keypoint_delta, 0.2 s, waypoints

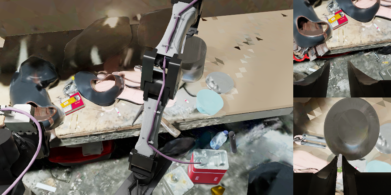R 153 605 761, 14 78 61, 96 4 -28, 7. L -294 629 347, 0 36 93, 100 -2 0, 30. Camera 854, 1 80 61, 100 -1 0

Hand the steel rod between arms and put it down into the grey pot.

R506501504526502494511501494 L498491496501494503492493502
